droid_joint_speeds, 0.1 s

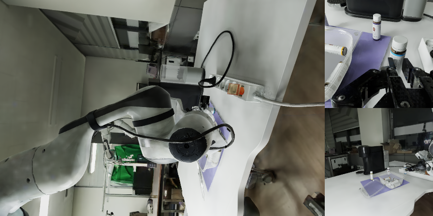R joints -13 38 -15 -128 133 118 19, 597 -189 84, 89 22 -40, 25 -97 1, 19. Camera 26 -475 310, 89 45 -10, -6 -11 -99

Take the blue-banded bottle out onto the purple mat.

[-0.03, 0.16, 0.02, 0.04, 0.05, -0.12, -0.07, 1.00]
